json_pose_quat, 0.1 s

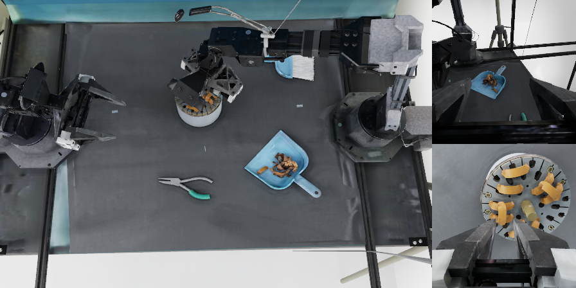R 70 -9 148, -5 10 -99, 62 79 4, 19. L -61 186 296, -21 -98 -3, -98 21 1, 67. Camera -319 -11 993, 28 -2 -96, -2 -100 1
{"right": {"position": [0.070, -0.009, 0.148], "rotation": [0.041, -0.324, -0.944, -0.037], "gripper": 0.019}, "left": {"position": [-0.061, 0.186, 0.296], "rotation": [0.544, 0.453, -0.556, 0.436], "gripper": 0.067}}

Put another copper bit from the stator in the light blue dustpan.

{"right": {"position": [0.070, -0.012, 0.128], "rotation": [0.042, -0.325, -0.944, -0.034], "gripper": 0.020}}
